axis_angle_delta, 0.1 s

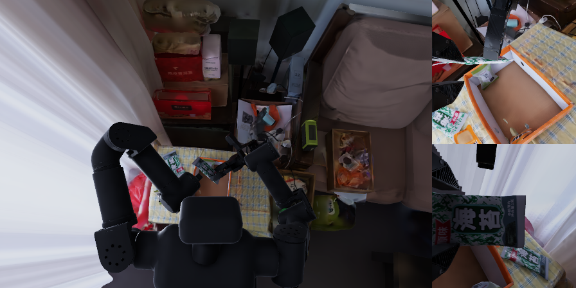R 322 6 171, -36 75 -56, 65 -23 -72, 73. L 279 75 242, 51 -24 -83, -58 61 -54, 29. Camera 38 -21 1417, 33 2 -94, 7 -100 0

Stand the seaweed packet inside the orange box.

right position: -1.0 2.2 0.7; rotation: 0.22 0.61 -0.76 7.2; gripper: 6.8
left position: 0.6 0.4 0.4; rotation: -0.03 -0.77 -0.63 3.8; gripper: 2.8
